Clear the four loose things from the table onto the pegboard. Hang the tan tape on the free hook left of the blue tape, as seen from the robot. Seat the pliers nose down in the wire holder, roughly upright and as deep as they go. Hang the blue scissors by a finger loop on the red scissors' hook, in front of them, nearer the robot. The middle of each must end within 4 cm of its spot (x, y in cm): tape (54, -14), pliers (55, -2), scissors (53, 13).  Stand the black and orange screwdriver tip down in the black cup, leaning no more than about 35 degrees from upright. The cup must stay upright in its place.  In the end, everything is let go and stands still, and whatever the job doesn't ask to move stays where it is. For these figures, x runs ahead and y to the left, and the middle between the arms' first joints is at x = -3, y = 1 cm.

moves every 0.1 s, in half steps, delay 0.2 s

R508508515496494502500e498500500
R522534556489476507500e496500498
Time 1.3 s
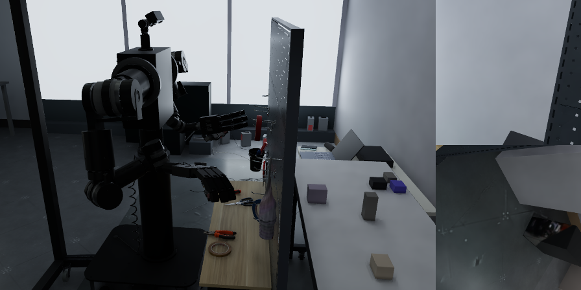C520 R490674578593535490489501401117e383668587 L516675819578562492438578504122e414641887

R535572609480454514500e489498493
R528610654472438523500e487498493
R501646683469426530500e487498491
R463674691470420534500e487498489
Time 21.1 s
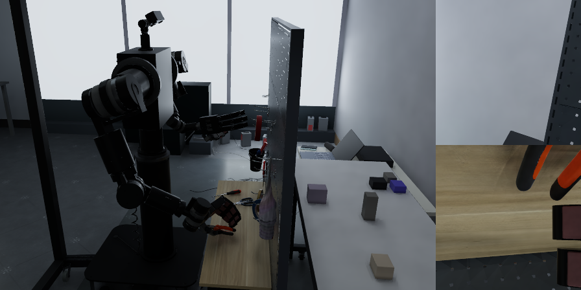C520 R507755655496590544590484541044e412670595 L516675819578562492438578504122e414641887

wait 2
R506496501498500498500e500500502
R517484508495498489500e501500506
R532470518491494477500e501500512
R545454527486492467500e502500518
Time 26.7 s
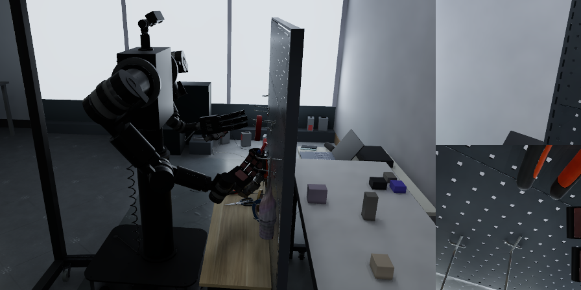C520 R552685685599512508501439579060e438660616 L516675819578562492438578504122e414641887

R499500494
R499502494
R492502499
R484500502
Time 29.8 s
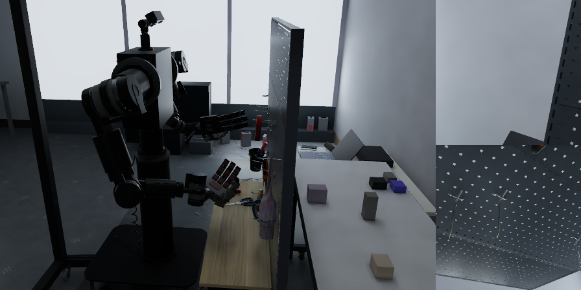C520 R516693674595519526483459590074e406670593 L516675819578562492438578504122e414641887

R360562441451470497500e438474396
R409536460470482499500e458480434
R464512484490494499500e485492476
R496502496
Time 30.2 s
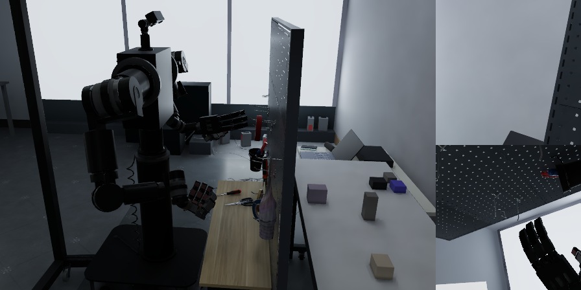C520 R486707662587529539461494592074e393667571 L516675819578562492438578504122e414641887

hold
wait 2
L502502500e500500500
L504508502494498505500e500504496
L509516505489496507500e499508492
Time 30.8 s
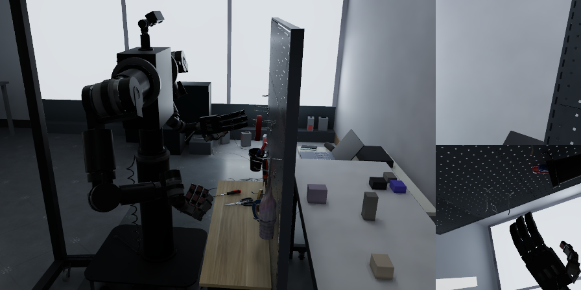C520 R484708661587530540459497591074e391666568 L516675819578562492438578504122e414641887

L515526506483494510500e501512488
L519534506478492515500e502516484
L521540506472490517500e500518482
L521548506466488520500e499522476
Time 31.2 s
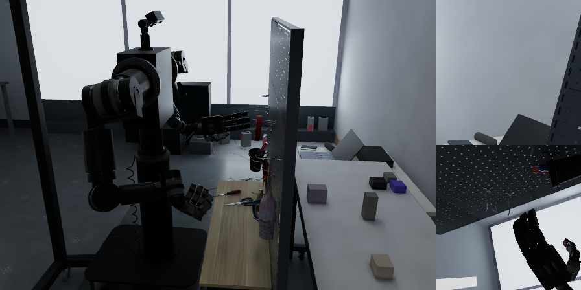C520 R484708661587530540459497591074e391666568 L519680820574567488432573494122e414643885

L521556504460488523500e499524474
L522560498454486523500e501526470
L519562492450484524500e500528464
L516566484445482526500e500530462
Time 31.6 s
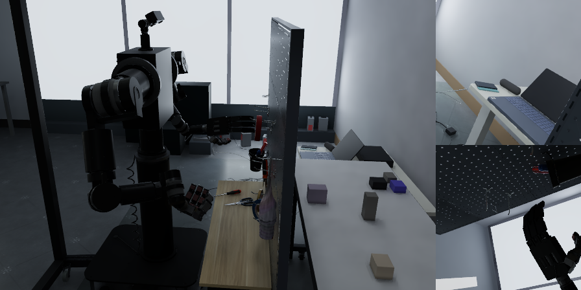C520 R484708661587530540459497591074e391666568 L523692820563573473423555468122e414648879

L513568476437480527500e499530458
L512564466431478526500e499530454
L509560457426476525500e498530450
L508554447420474523500e498530448
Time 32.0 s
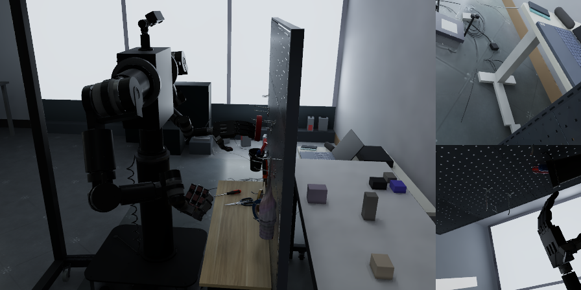C520 R484708661587530540459497591074e391666568 L527707816554566448422516439122e414655870

L509544439418472523500e498528444
L510534432414470522500e497526442
L512522426408466521500e497524438
L516510426408464519500e497524436
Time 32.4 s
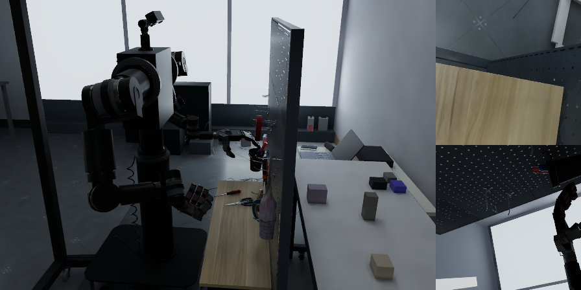C520 R484708661587530540459497591074e391666568 L529718803558535426439459433122e413661858

L522498431405460517500e498522434
L525490435401454515500e496518432
L528480446401450515500e496516428
L529476456401448515500e496512430
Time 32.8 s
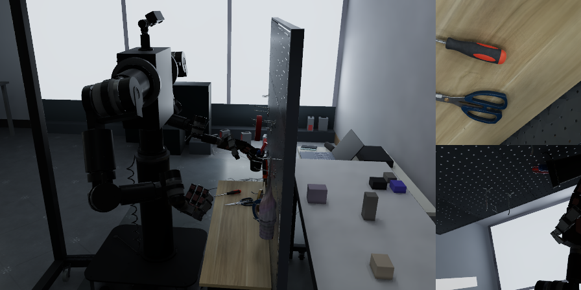C520 R484708661587530540459497591074e391666568 L533719787578489438464412469122e413666845

L531476470399444514500e496508430
L530480484401442515500e496506430
L526488497401438517500e496502430
L519496506403436517500e496500430
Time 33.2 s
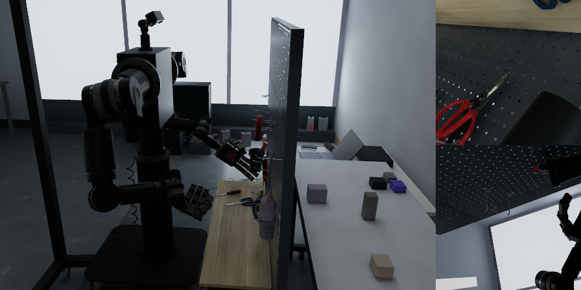C520 R484708661587530540459497591074e391666568 L539713779596471495474409532122e412668829

L511508509406436519500e494496432
L502520514406434523500e496494434
L491530511410432524500e496492434
L483538506412432526500e497490436
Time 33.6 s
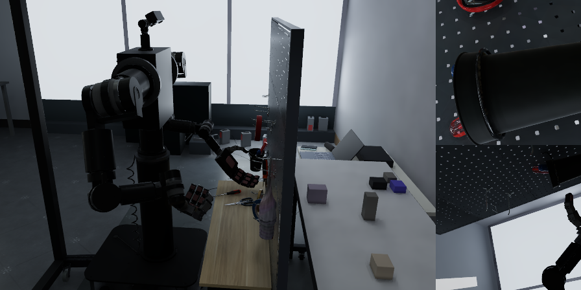C520 R484708661587530540459497591074e391666568 L543713781583506556455447572122e411668814

L471544495414436526500e495488440
L462550486417436528500e495486442
L457550477419438531500e498484444
L456546465423440531500e498484448
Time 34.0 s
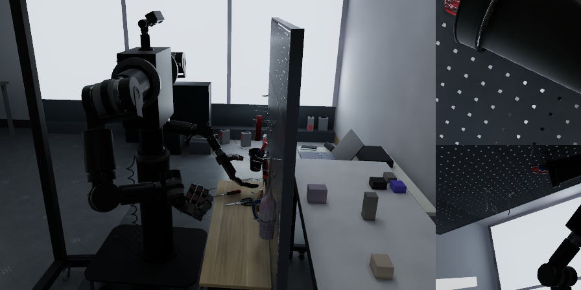C520 R484708661587530540459497591074e391666568 L538722782541564565424484563122e410665801

L455540455427444530500e498482450
L452532447431448530500e497482454
L455524443433450530500e497482458
L459516440437454529500e499482460
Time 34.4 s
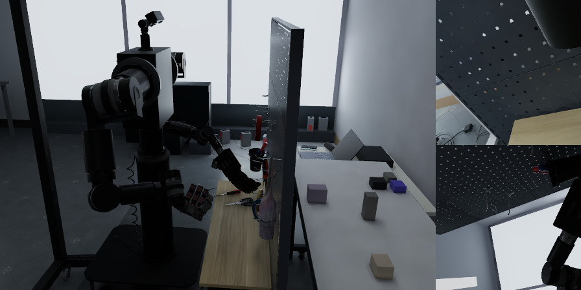C520 R484708661587530540459497591074e391666568 L528732774498597523405491529122e410662789

L463510440443458527500e498482464
L469502441446462524500e498484468
L474498447452466522500e499484472
L479494454458472519500e499486476
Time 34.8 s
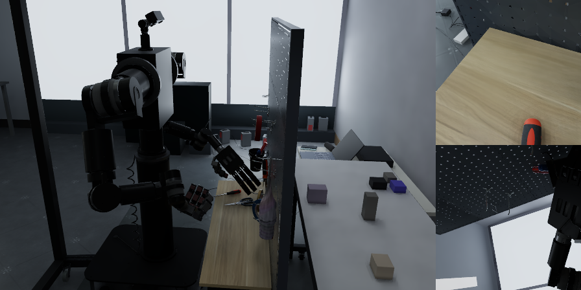C520 R484708661587530540459497591074e391666568 L519735761477593472403477502122e409658781

L483492460464476518500e500488480
L488492467470480516500e500490482
L491492473477484511500e498492486
L494494481485488506500e497494490
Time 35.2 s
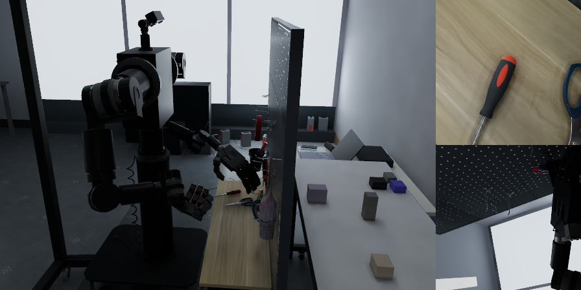C520 R484708661587530540459497591074e391666568 L515734751474575439408461491122e409655776

L495496489490494503500e499496494
L498498496e502500498
hold
hold
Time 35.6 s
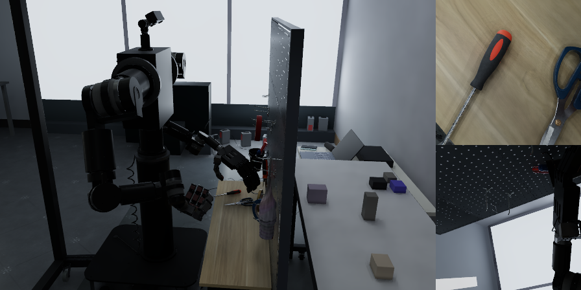C520 R484708661587530540459497591074e391666568 L514732748476567430411456489122e409654774

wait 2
L504512502498498502500e510502501
L515542508494494503500e530506501
L525570511490488503500e550506500
L530580503487482506500e564506499
L529574489485480506500e566504498
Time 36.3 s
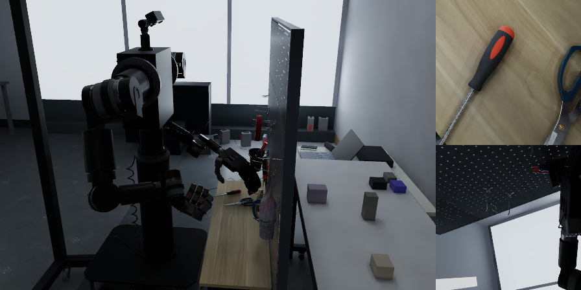C520 R484708661587530540459497591074e391666568 L516739749478565427412455487122e413655774

L524552479484484504500e556502500
L514528480488490503500e536500500
L507510491496496502500e514500500
hold
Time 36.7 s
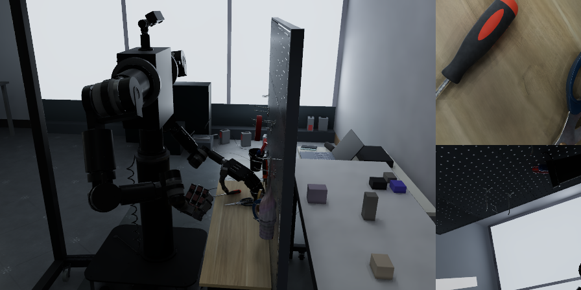C520 R484708661587530540459497591074e391666568 L521753747485557419415450481122e425655774

hold
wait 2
L506510497500498500495
L511520495500498500495
L507512495
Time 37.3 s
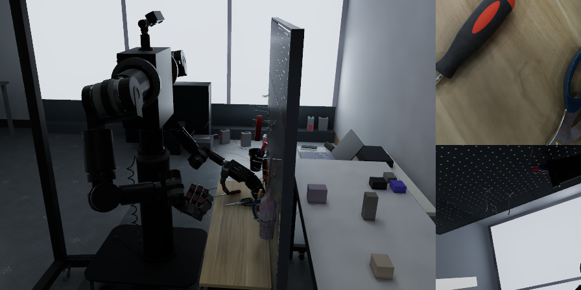C520 R484708661587530540459497591074e391666568 L522754746486556418416450480119e427655775

L502508500
L500514500e499514522
L494512505e489514525
L485508512
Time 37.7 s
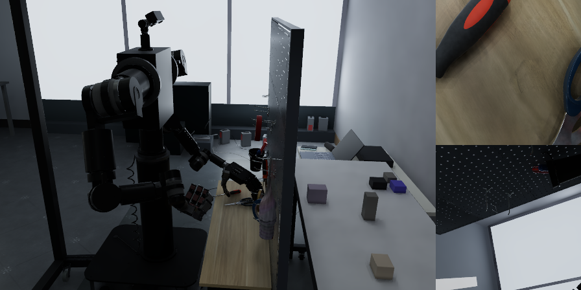C520 R484708661587530540459497591074e391666568 L523757745486556418416450480117e429656776

L481504508500494500500
L476502503500488500500
L474500499498486500500
L486500498498492500500
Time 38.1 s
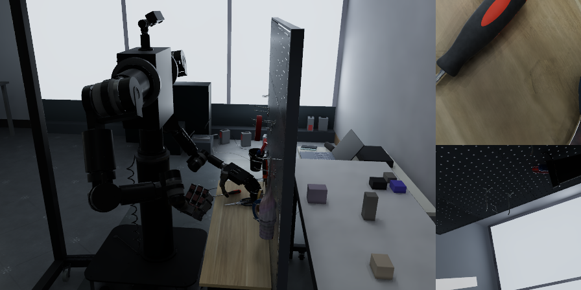C520 R484708661587530540459497591074e391666568 L520759747490556418417450476117e426657777

L487500495500494502500e478502502
L485500496500490500500e471498497
L481500494500490500500
L487500493500492502500
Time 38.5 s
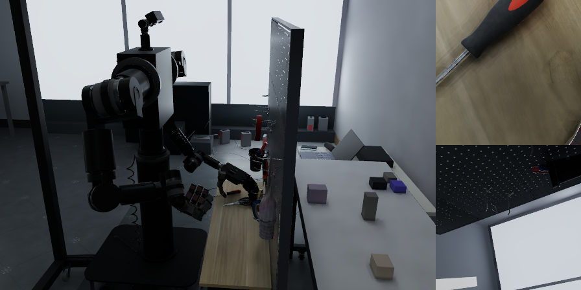C520 R484708661587530540459497591074e391666568 L517759747496556417419450471117e422656775

L497496494
L504492496e487506510
L504484496e479506510
L502476498
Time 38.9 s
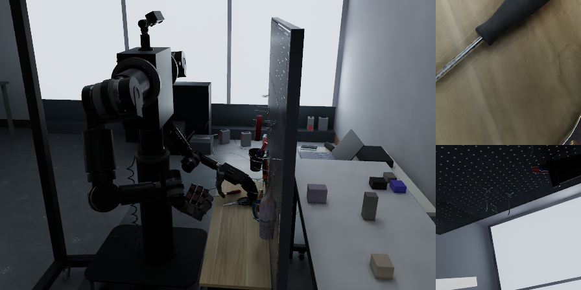C520 R484708661587530540459497591074e391666568 L515758746499556417420449467117e419654773

L502484500
L500486500
L500476500
L500486500e481506512
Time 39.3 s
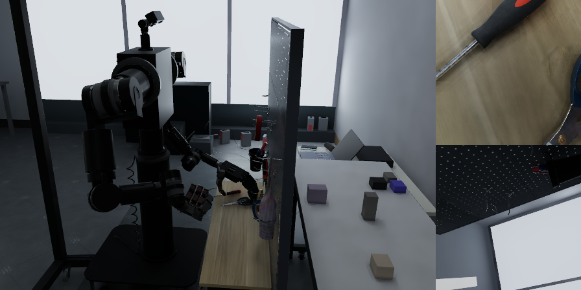C520 R484708661587530540459497591074e391666568 L516754745499556417420449467117e415655774

Le490510515
hold
hold
hold
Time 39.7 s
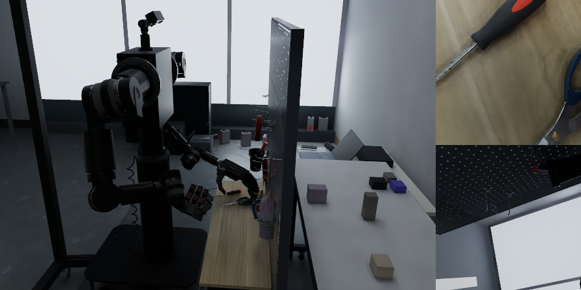C520 R484708661587530540459497591074e391666568 L516752745499556417420450467117e413655775

L500502500502502498500e502502504
L504510502507510491500e509508511
L510518503514520484500e520514520
L519524506520528478500e529520529
L523524509521532471500e536522536
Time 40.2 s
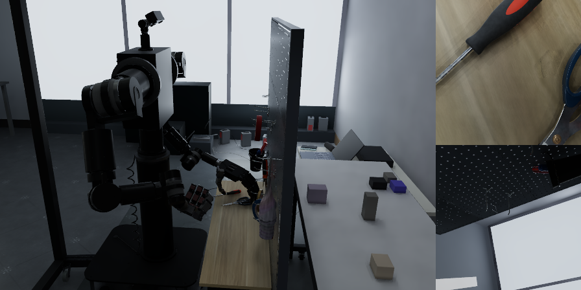C520 R484708661587530540459497591074e391666568 L516753745497560420416455470117e414656777

L528520513522532467500e541522540
L530516515522530467500e541522544
L530508515520528465500e541518544
L528500515516524466500e541514540
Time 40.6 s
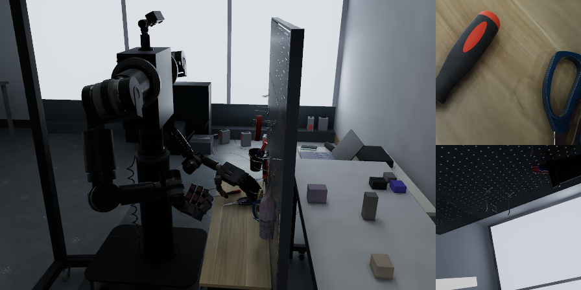C520 R484708661587530540459497591074e391666568 L522758747494574433403481487117e422661784

L526496515513518472500e534512534
L520494514510512479500e525508525
L511496509505506487500e516504514
L504498504e507502505
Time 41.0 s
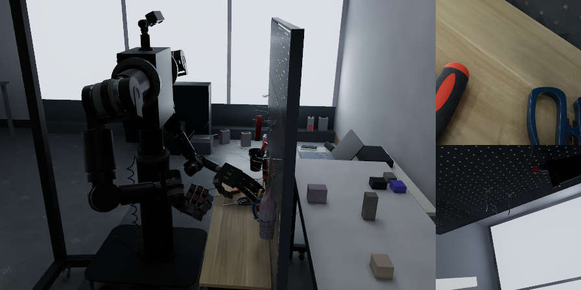C520 R484708661587530540459497591074e391666568 L527757750503582443400505503117e429664792

hold
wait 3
L507502505500500498493
L511504509500500498493
L513510511500500500493
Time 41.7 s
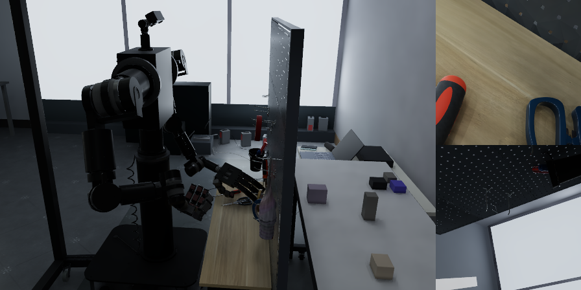C520 R484708661587530540459497591074e391666568 L529757751505582444400509504113e432664794

L513516509502500500492
L509516505
L502514502
L500512500
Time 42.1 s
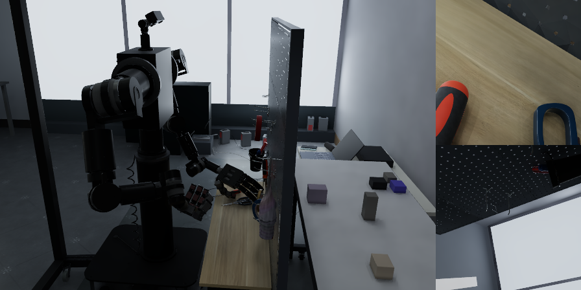C520 R484708661587530540459497591074e391666568 L531760753505583444401509504102e437664796

L504508500
L506504499500500500494
L504500500500500500494
L504500498500500500493
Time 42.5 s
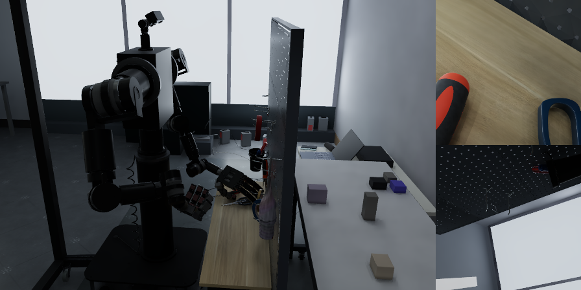C520 R484708661587530540459497591074e391666568 L532762753505583444401509504095e442664799

L504500498500500500492
L504500500500500500493
L504500500500500500492
L502500500500500500492
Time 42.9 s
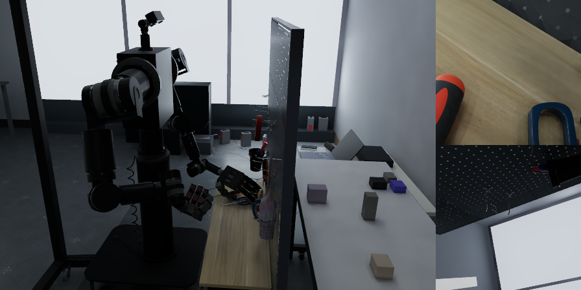C520 R484708661587530540459497591074e391666568 L532762752505583444401509505084e443664799

L502500500500500500491
L502498500
hold
L500494500
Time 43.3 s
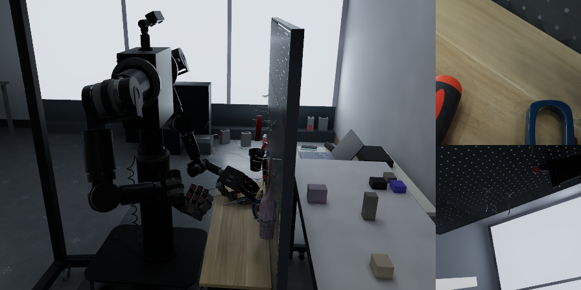C520 R484708661587530540459497591074e391666568 L533762752505583444401509504071e444664799

L500490500
L500482500
L500476500
L498474498
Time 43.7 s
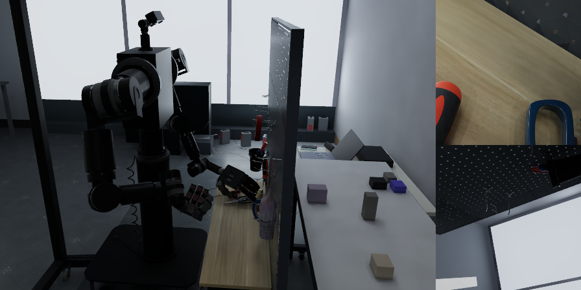C520 R484708661587530540459497591074e391666568 L533760752505583444400509504071e440664797

L498474498
L500482500
L500494500
hold
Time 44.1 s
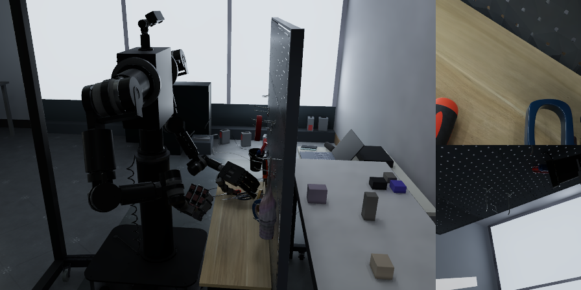C520 R484708661587530540459497591074e391666568 L533755752505583444400509504071e433664794

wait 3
L502490502503504494500e496500502
L506468501511512477500e487504508
L506440497521524457500e476506515
L494416487528534444500e464508522
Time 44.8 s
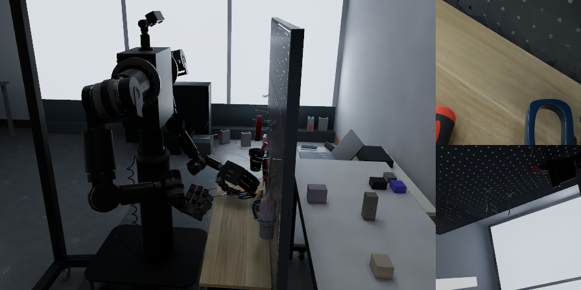C520 R484708661587530540459497591074e391666568 L533752752508584446401515508071e431664794

L478400470527538437500e459508525
L458394452523542437500e459508525
L444404448518538444500e461506525
L444424454511530454500e470504520
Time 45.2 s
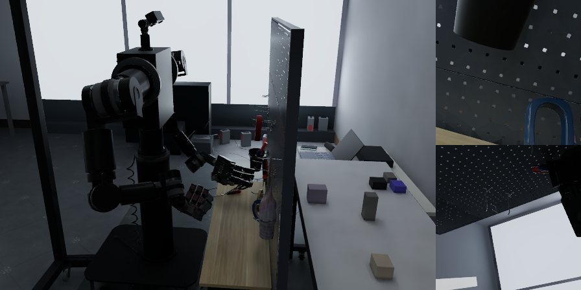C520 R484708661587530540459497591074e391666568 L529729746538582458428555543071e423666799

L460456470505520475500e483502512
L485486490501508492500e494500505
hold
hold
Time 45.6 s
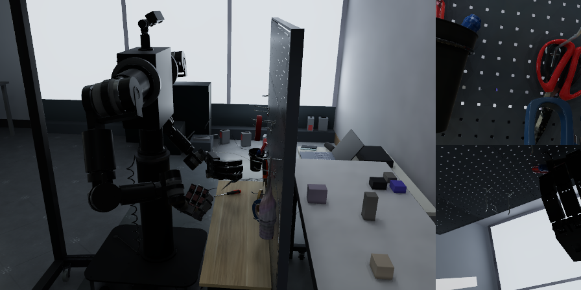C520 R484708661587530540459497591074e391666568 L521718739549575455449566555071e418667802

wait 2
L520466486506510481500e521504508
L551396452521534437500e570510528
L553358434532548410500e604510545
L531396452524538429500e585504537
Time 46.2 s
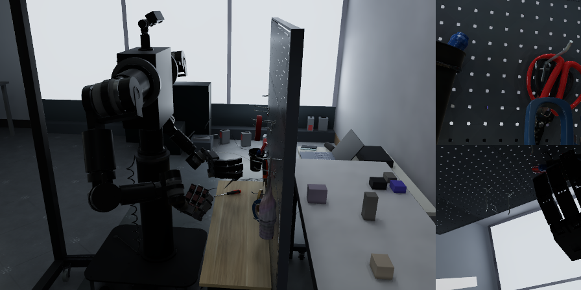C520 R484708661587530540459497591074e391666568 L524711736556569454464570562071e422667804

L512460483509516473500e538500514
L504494500
hold
hold
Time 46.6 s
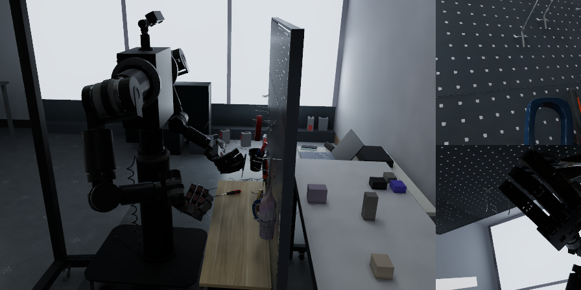C520 R484708661587530540459497591074e391666568 L530694728570551449507566575071e437668809

hold
L512502497
L523504493
L525504493
L526506495
L526508497
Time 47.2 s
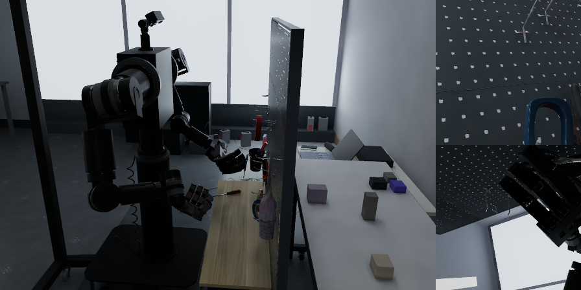C520 R484708661587530540459497591074e391666568 L533695727570551449507566575071e440668809

L526506497
L526508497
L526510497
L524510497
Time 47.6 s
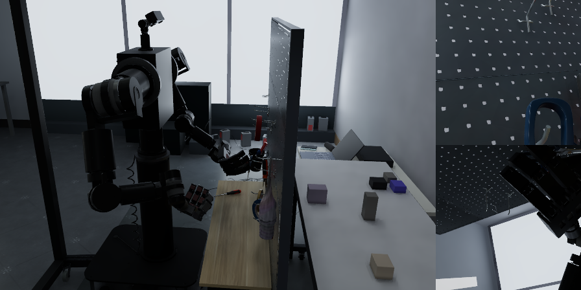C520 R484708661587530540459497591074e391666568 L539697726570550449507566575071e448666808

L524510497
L514506498
L514504498
L518508498
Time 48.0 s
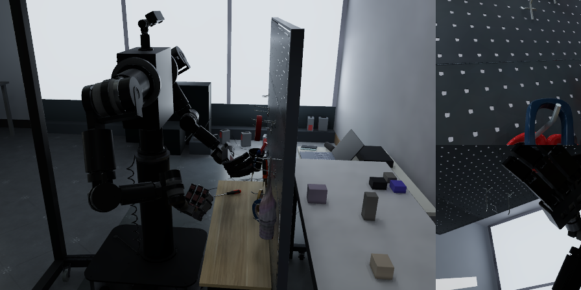C520 R484708661587530540459497591074e391666568 L543699726570550449507566575071e454664807

L516506498
L506504501500498502519
L500504502500498502519
L500502502500500500520
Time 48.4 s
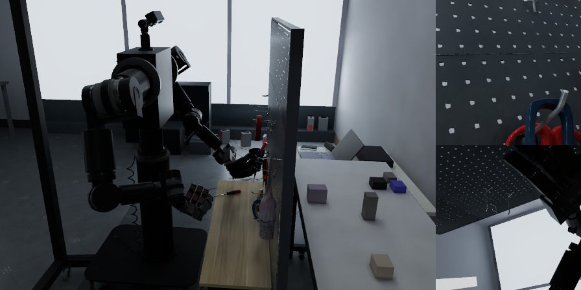C520 R484708661587530540459497591074e391666568 L546700726570551449506566575078e458663807

L500498504500500500515
L500500504
L500502504
L497494506
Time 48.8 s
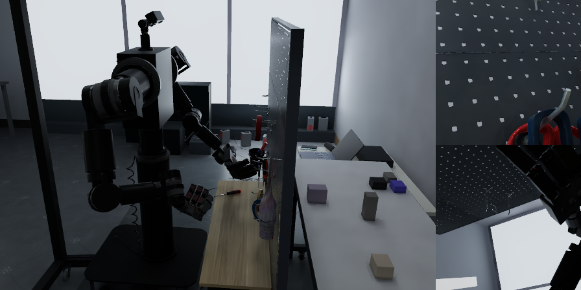C520 R484708661587530540459497591074e391666568 L546700726570551450506566575105e457663807

L493488509
L491484511
L491482511
L489482513
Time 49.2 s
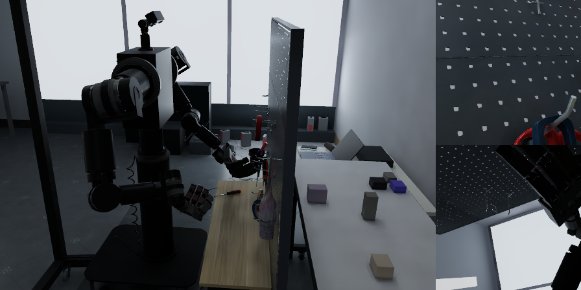C520 R484708661587530540459497591074e391666568 L545698728570551450505566575104e455664808

L487480514
L493486509
L498496502
hold
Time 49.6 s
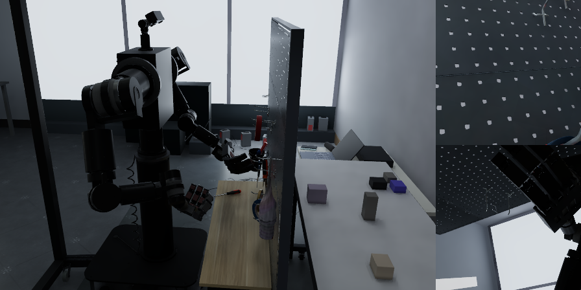C520 R484708661587530540459497591074e391666568 L543694730570551450505566575104e450666810

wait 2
L498504500500502502500e500500500
L492510503501502508500e496500498
L489518507504502518500e487502495
L481530514507502525500e483502492
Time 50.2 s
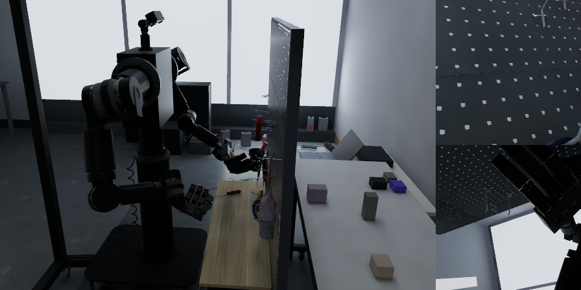C520 R484708661587530540459497591074e391666568 L543695731568552449505566575104e449666810

L474542523508502531500e479502492
L468556536511502539500e477500493
L462570551515500545500e475500491
L453584564520496548500e471502491
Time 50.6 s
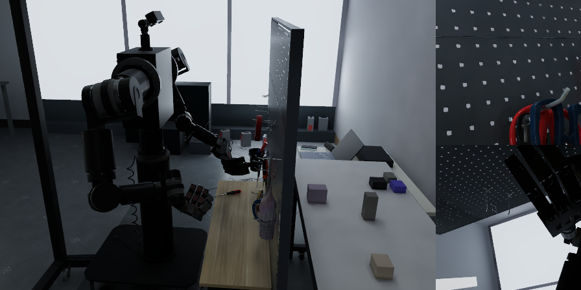C520 R484708661587530540459497591074e391666568 L538703735553570452492561579105e445666808

L443592579520492554500e469502493
L428596589523490558500e471500495
L416596594523490558500e471500495
L408588595520488556500e475500497
